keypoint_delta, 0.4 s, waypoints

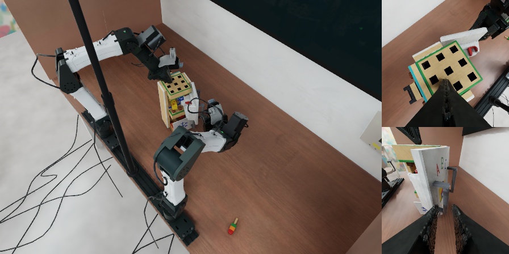R 64 880 702, -45 25 85, 88 -2 47, 25. L -86 783 805, 57 82 -4, -6 0 -100, 0. Camera 1070, 0 81 59, 100 0 0

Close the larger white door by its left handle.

R491508515505499504497501499 L503522504479513498479514498
